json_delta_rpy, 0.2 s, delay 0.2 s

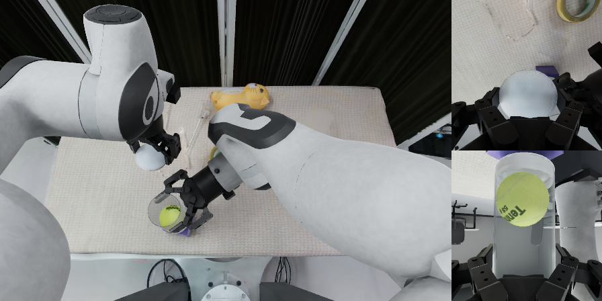R 281 138 197, -51 80 -31, -84 -53 1, 72. L 404 165 282, -20 7 -98, -33 -95 0, 73. Camera 179 1 848, 38 -1 -92, 0 -100 1

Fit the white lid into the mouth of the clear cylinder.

{"right": {"grip": 0.38}, "left": {"position": {"x": -19.6, "y": -5.5, "z": 3.6}, "rotation": {"roll": 0.2, "pitch": 0.7, "yaw": -0.7}, "grip": 0.39}}
